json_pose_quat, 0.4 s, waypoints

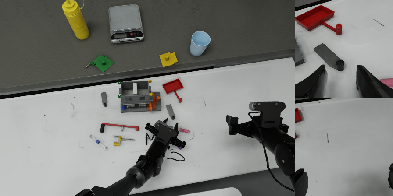R 287 -335 199, 60 -8 -80, -14 -99 0, 98. L 344 -121 46, 70 -52 -50, -60 -80 0, 34. Camera 161 1 794, 38 -5 -92, -14 -99 0
{"right": {"position": [0.287, -0.335, 0.199], "rotation": [0.022, 0.945, -0.068, 0.318], "gripper": 0.098}, "left": {"position": [0.344, -0.121, 0.046], "rotation": [0.158, 0.822, -0.272, 0.475], "gripper": 0.034}}

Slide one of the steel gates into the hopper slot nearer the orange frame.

{"right": {"gripper": 0.099}, "left": {"position": [0.373, -0.138, 0.016], "rotation": [0.157, 0.824, -0.269, 0.474], "gripper": 0.033}}
